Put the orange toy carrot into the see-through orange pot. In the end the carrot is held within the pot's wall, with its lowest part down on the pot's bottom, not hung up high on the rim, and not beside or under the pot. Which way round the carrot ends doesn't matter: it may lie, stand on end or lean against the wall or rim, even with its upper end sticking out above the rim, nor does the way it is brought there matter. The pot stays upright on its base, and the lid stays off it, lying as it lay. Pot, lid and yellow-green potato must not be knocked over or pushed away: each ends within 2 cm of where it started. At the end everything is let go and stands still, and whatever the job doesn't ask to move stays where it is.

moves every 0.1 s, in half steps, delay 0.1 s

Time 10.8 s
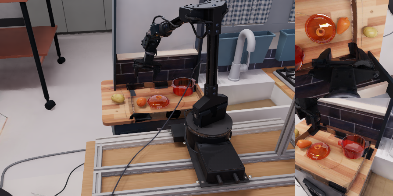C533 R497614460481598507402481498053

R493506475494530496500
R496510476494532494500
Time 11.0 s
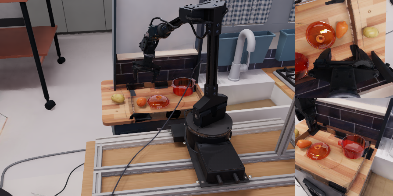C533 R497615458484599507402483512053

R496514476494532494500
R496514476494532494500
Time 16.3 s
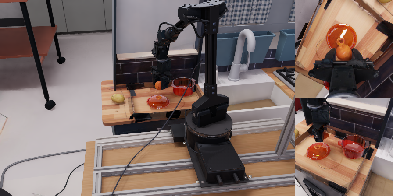C533 R513621459498600496432501573032

R559492541
R555492536
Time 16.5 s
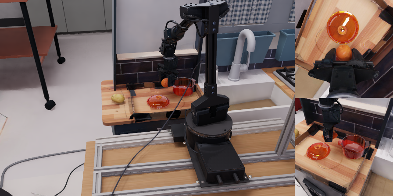C533 R518621463498600497432500573032

R547492532
R538494525
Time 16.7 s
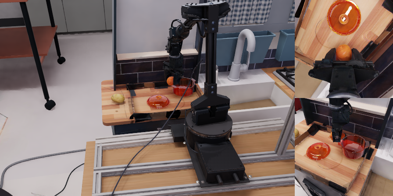C533 R523621467498600498432500574032

R527492518
R524492515
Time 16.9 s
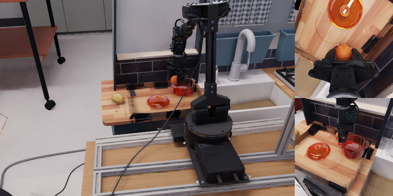C533 R526622468498600498433500574032

R522492514
R519492512
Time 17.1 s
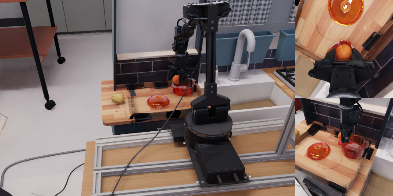C533 R528622470498600498433500574032

R517492513
R517492511
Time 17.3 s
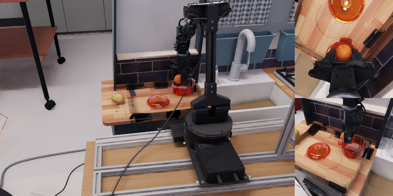C533 R530622470498600498433500574032

R517490511
R517490511
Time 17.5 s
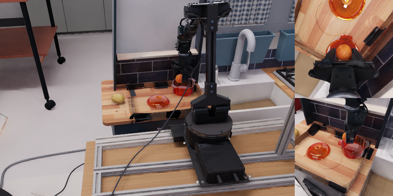C533 R531622471498600498433500574032

R512492509
R508492506
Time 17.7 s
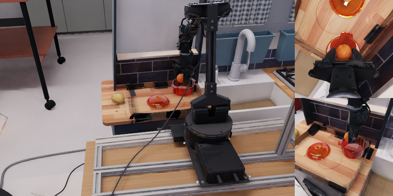C533 R532622472498600498433500574032

R506490504
R503490503
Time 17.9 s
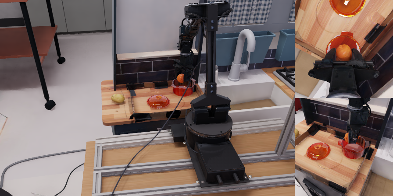C533 R532622472498600497433500574032

R506492504
R503492503
R503494503
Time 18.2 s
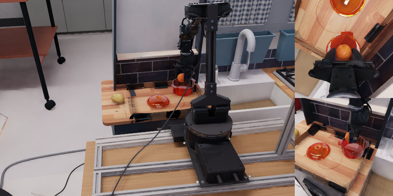C533 R533621472498600497433500574032

R503496501
R501496502
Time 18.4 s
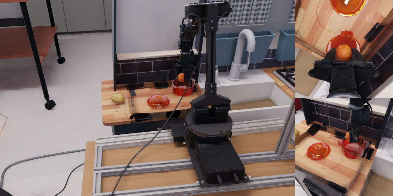C533 R533621472498600497433500574032

hold
hold
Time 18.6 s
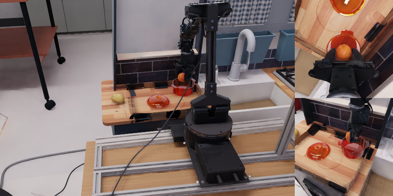C533 R533621473498600497433501574032

R504516499
R506532498
R507538495
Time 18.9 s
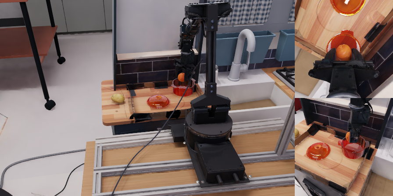C533 R533622473498600497433500574032

R505524496
R502520495
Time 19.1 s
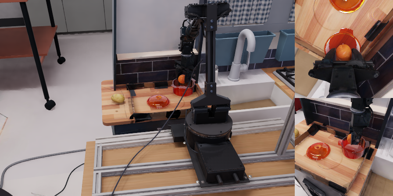C533 R534624474498600498432500574032

R501524497
R501526497
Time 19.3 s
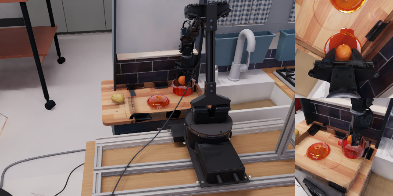C533 R534625474498600498432500574032

R501522497
R501520496
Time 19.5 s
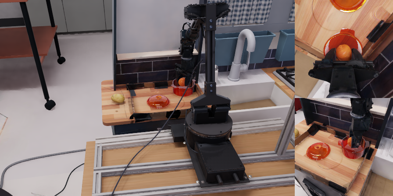C533 R534627474498600498432500574032

R499520496
R496520495
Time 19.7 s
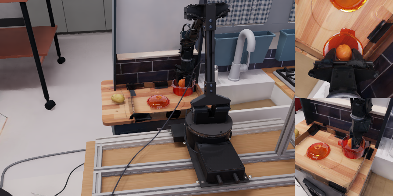C533 R534629474498600498432500574032

R496516495
R499510496
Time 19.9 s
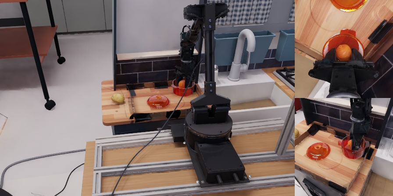C533 R534630474498600498433500574032

R497506497
R497506497
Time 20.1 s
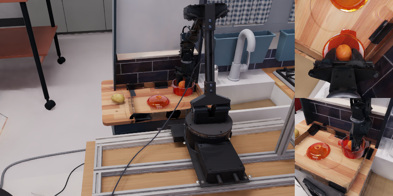C533 R534630473498600498433500574032

R499506496
R499506496
R499504498
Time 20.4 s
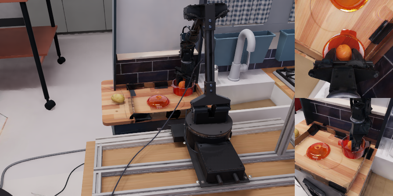C533 R534631473498600498433500574032

R499504498
hold
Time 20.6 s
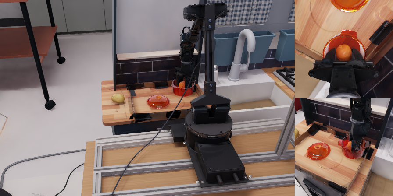C533 R534631473498600498433500574032

hold
hold
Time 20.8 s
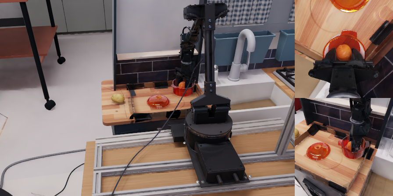C533 R534631473498600498433500574032

hold
R500500500500500500514
R498500501500500500505
hold
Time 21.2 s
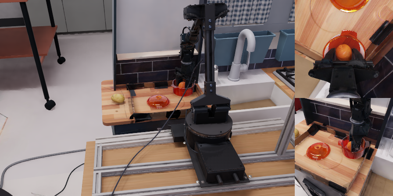C533 R534631473498600498433500574037

hold
hold
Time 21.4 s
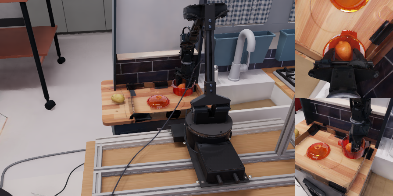C533 R534631473498600498433500574037

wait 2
R500486506
R500472513
R503454509
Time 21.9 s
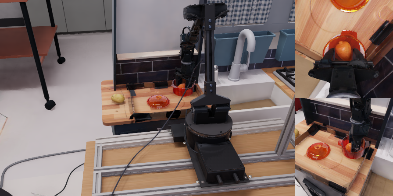C533 R534631473498600497433501574037

R505438507
R504422499504498499506
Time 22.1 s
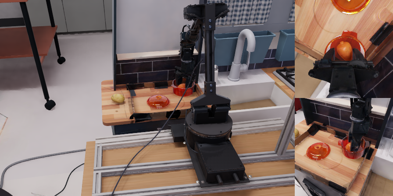C533 R534628472498600494433503574037

R506412492504500499506
R506438487504500499514
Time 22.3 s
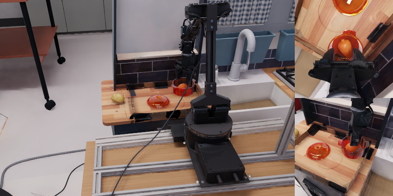C533 R534621472497600494432503574040

R506466487504500501511
R505482483502500499506
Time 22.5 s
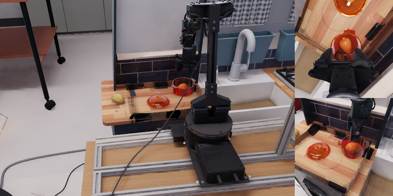C533 R534616471497600496432501574050

R506482487
R505486485
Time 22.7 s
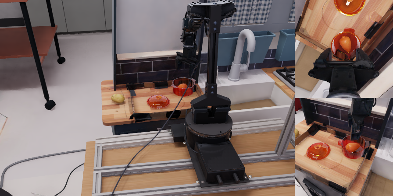C533 R534614471497600498433499574052

R507488483
R506488481
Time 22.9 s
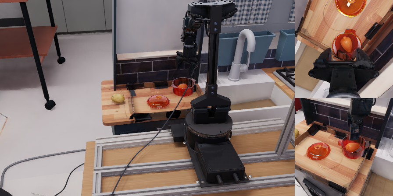C533 R534613470497600499433499574053

R505488485
R504492492
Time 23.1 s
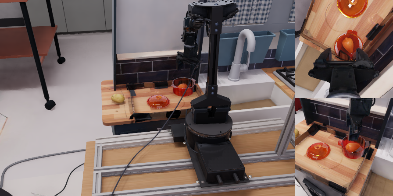C533 R534612468497600499433499574053

R503494497
R503494497
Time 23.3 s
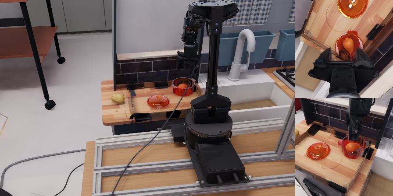C533 R535612468497600499433499574053

R503494497
R503494497
R504494499
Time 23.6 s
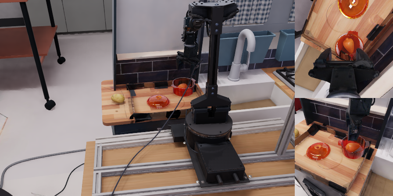C533 R535612468497600498433499574053

R504496499
hold
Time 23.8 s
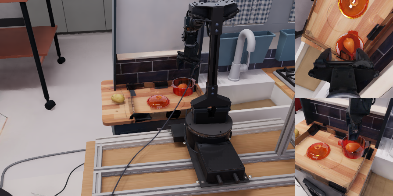C533 R535612468497600498433499574053

hold
hold
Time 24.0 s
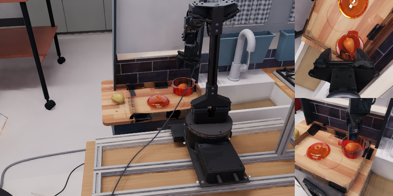C533 R535611468497600498433499574053

hold
hold
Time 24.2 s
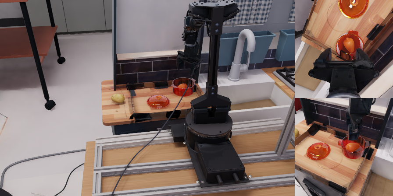C533 R535611468497600498433499574053

hold
hold
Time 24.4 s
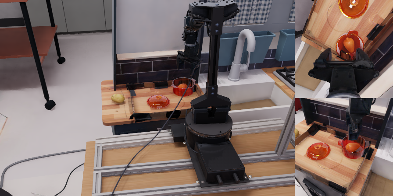C533 R535611468497600498433499574053

hold
hold
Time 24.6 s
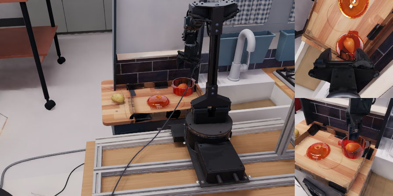C533 R535611468497600498433499574053

hold
hold
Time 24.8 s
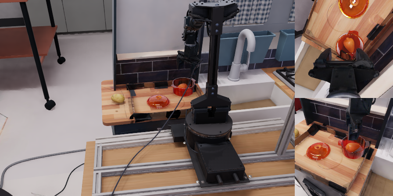C533 R535611468497600498433499574053

hold
hold
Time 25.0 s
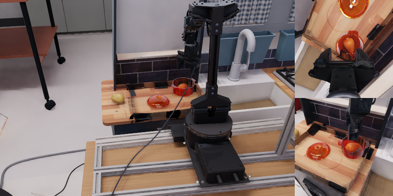C533 R535611468497600498433499574053

done
